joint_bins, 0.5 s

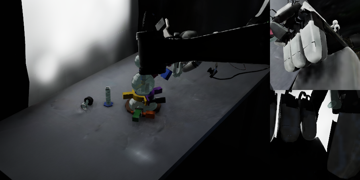R joints -57 -56 43 45 62 -55, 401 -95 124, 22 95 -21, -98 22 -2, 15, tips 43 94 67, 45 52 72, 27 74 5, 40 74 -9, 51 73 -27. L joints 24 -67 54 81 -28 72, 420 -41 200, 47 -21 -86, -32 -95 5, 14, tips 36 -92 67, 35 -51 68, 12 -75 5, 24 -76 -10, 38 -77 -26. Camera -248 942 737, 56 -66 -51, -76 -65 0

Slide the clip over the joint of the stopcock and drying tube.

128 128 128 128 128 128 0 128 128 128 128 128 128 128 128 128 128 128 128 128 128 128 129 124 116 108 159 148 0 128 128 128 128 128 128 128 128 128 128 128 128 128 128 128
